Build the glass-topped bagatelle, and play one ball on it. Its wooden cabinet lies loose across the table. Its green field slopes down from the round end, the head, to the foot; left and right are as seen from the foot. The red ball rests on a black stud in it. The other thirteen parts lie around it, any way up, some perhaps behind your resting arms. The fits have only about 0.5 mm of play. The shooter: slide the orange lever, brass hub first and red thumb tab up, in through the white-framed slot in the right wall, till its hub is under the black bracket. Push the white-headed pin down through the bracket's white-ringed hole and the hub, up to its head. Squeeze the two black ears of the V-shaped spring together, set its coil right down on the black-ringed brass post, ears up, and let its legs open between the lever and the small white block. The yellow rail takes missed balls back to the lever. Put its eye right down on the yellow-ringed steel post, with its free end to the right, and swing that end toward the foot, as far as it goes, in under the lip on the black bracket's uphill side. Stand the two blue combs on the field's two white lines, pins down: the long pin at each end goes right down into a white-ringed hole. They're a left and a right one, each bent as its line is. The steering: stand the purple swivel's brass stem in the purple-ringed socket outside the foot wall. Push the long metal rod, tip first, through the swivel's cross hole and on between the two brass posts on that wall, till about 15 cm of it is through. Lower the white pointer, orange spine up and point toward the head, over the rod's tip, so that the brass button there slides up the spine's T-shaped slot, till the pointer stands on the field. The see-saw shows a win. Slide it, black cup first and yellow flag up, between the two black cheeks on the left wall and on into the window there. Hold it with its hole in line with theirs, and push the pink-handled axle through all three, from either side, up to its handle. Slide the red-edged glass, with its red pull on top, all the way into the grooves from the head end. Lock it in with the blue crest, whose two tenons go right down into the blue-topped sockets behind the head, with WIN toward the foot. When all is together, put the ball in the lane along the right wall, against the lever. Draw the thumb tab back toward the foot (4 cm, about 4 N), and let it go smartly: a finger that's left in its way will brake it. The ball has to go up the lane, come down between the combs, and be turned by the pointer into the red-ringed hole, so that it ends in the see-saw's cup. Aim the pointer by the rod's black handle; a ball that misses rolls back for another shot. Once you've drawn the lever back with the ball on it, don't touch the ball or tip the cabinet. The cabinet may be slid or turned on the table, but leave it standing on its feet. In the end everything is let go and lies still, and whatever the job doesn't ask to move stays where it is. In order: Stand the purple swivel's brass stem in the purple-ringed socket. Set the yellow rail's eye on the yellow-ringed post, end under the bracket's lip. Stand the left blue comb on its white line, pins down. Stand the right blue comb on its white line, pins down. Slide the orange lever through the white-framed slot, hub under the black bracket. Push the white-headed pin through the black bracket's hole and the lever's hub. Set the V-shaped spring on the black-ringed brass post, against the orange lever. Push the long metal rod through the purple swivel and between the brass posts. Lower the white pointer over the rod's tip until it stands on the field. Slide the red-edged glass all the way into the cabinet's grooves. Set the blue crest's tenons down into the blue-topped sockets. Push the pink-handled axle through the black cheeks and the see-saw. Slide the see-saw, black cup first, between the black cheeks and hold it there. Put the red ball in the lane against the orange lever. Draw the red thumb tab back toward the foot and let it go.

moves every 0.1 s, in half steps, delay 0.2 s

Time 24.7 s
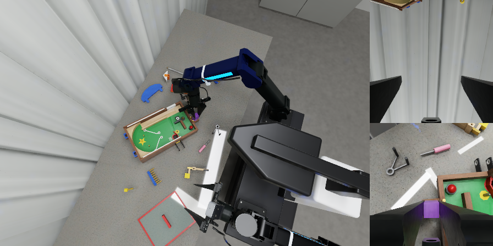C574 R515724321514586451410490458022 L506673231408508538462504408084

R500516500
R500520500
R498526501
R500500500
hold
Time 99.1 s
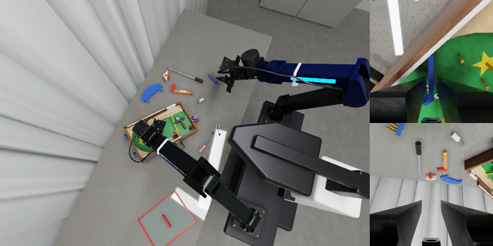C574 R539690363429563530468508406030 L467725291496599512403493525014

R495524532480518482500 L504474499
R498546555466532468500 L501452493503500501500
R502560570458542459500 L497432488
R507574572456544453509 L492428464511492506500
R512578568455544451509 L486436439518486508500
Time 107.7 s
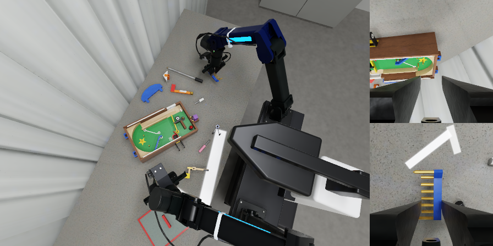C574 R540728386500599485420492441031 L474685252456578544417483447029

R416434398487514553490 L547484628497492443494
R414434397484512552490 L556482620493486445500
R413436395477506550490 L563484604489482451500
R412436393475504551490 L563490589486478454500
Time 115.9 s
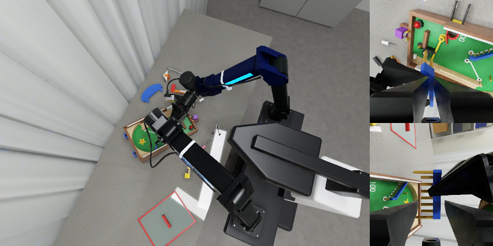C574 R486689305440526424474404487042 L488691301503592538429529436006

R535492544501500497500
R540492562513510501500
R540494574525520503500
R545500596539534502500 L479516502493488505496
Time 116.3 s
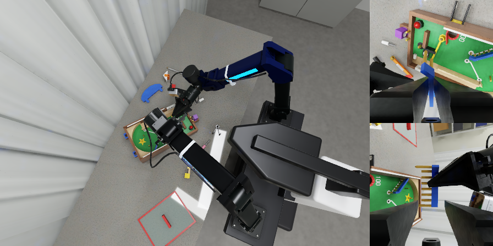C574 R490687312438527426475404486042 L488691301503592538429529436006

R553504610549544500500 L458534504487476511496
R567508613551548493500 L430564502478454522496
R575510612548550490500 L410580501472440528496
R589514604543550485500 L400584503475434534496
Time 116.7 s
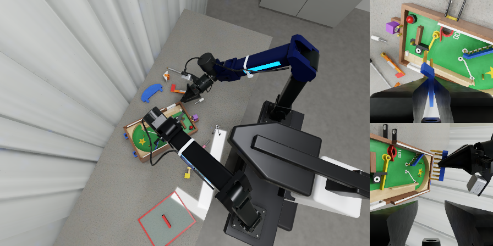C574 R499685330423542451471410468042 L484694302495594533434522428006

R598516599538552483500 L399582499478434537496
R605518590533552480500 L419576498487448531496
R611520583529552482500 L441568498493462525496
R606520567523548482500 L464554501497478514496
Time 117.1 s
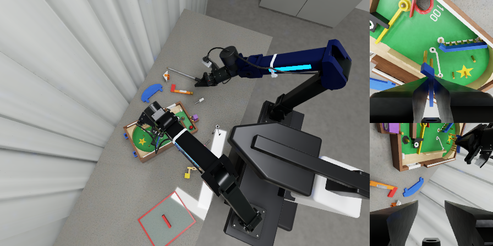C574 R516686349418556492452424457042 L468710303468594511462498407006

R598520558519544484500 L477546501499490507496
R564514537513530489500 L487532501
R539510521506520493500 L490520497
R516504509501510497500 L492510497
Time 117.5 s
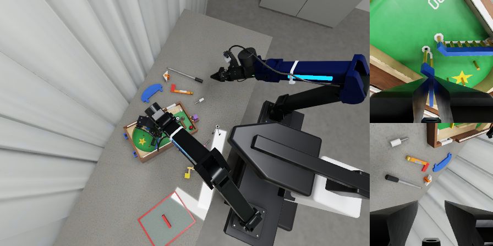C574 R535688361426562524434435462042 L462720303460592505473494404006

R510504504499506498500 L492508497
R506504504 L493508494
R505504502 L495508493
R505504502 L495508493
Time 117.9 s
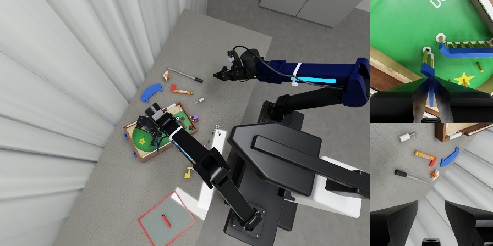C574 R537689363428563529431438464042 L462721304460591505473494404006

R504504500 L495508493
R504504500 L495508493
R504502500 L495508493
R503502501 L495508493
R503502501 L495508493
R503502501 L495508493
R503502501 L495508493
R503502501 L495508493
R503502501 L498506494
L499504496
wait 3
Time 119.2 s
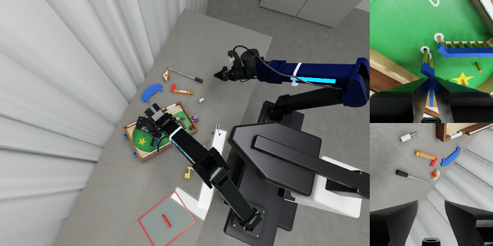C574 R538689363428563530430438465042 L461721303459591504474493404006

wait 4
L500500500503500501496
L498498501
L498496505
L494494511
L495500509
L500510504
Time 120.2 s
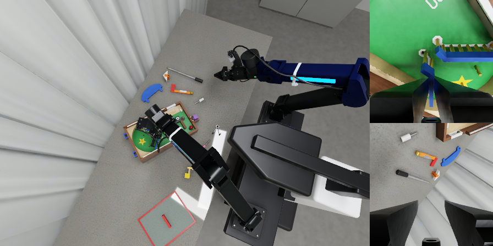C574 R538689363429563530430438465042 L461722303459591504475493403006

L501508502
L501510502
L499512503
L500512500
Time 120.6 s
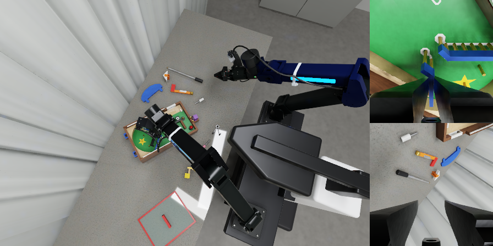C574 R538689363429563530430438465042 L460723303458591505475494403006

L500512500
L500514500
L500512500
L500514500
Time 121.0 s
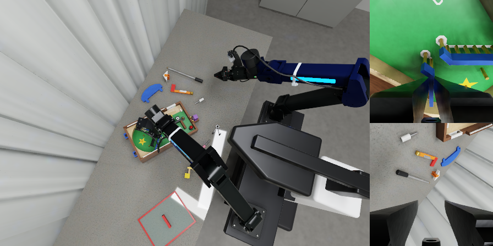C574 R538689363429563530430438465042 L460725303458591505475494403006

L501520502
L501520502
L500500500500500500496
L500500500
hold
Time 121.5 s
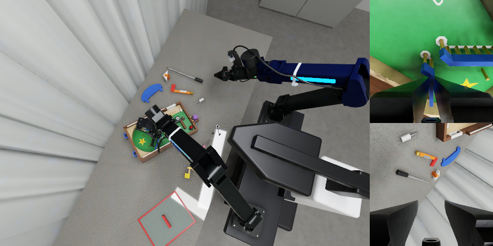C574 R538689363429563530430438465042 L460725303458591505475494403006

hold
L500504500500500500514
L500504500500500500508
hold
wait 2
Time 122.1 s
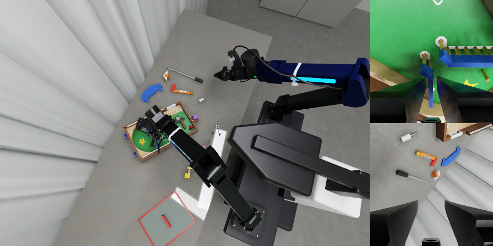C574 R538689363429563530430438465042 L460726303458591505476494403014

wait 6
R486506501505490491500 L506488500
R468514502512480480500 L512476497
R445526503520462468500 L517452493
R431536504525452460500 L516434491503498501500
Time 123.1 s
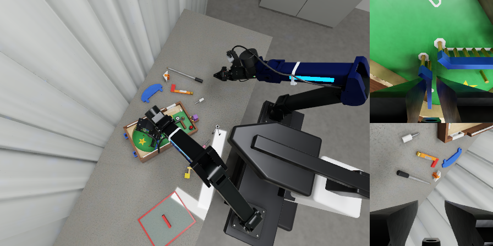C574 R536691363430566528429440463042 L460726302458591504476493403014

R423552502528442457494 L503426464512492502500
R425560502528438457494 L492424436518488502500
R425572502526436457493 L478420412525484503500
R427580501524434458500 L472418397528480506500
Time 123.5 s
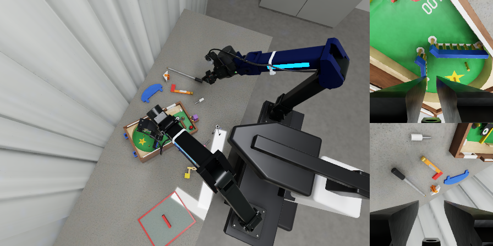C574 R523699364441579518433465435038 L464715298458591506477496403014

R430590502521434461500 L483424393531482507506
R432596501518432463500 L493428391532482509506
R444592499513442469500 L506436390532484511508
R455586496509452475500 L514440389533484513505
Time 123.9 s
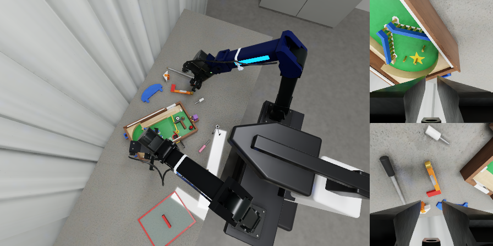C574 R508716365458590510459491409033 L461702275455588514491511401017

R471568497505470485500 L527448388532484515507
R483554496501484493500 L534454390531484518505
R490532496499494498500 L546464393528486521505
R490516497 L555470396527486524500
